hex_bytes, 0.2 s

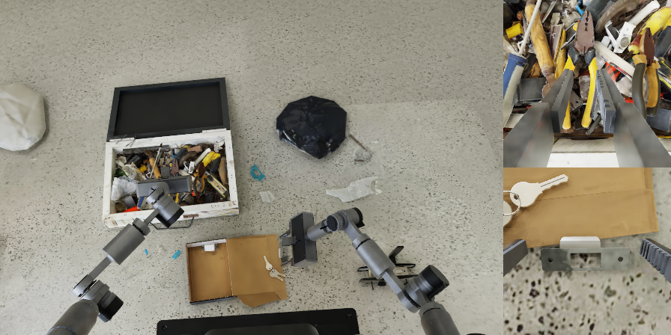R 92 1403 405, -42 91 0, -2 -1 100, 91. L -290 1276 618, -5 83 55, 99 -1 11, 19. Camera 1428, -1 89 46, 100 1 0

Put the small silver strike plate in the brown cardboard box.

7E17FF833800800800000800800800800800800CDD
